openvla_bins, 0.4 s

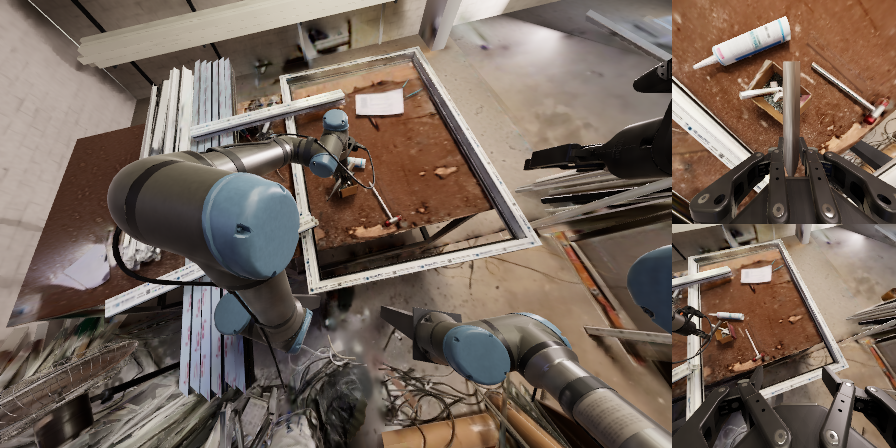R 426 -114 371, 14 -14 98, 99 8 -13, 87. L 19 -193 840, 8 36 93, 85 45 -25, 25. Camera 904, -8 -36 -93

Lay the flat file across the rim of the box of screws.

128 128 128 128 128 128 254 137 99 140 136 163 217 0
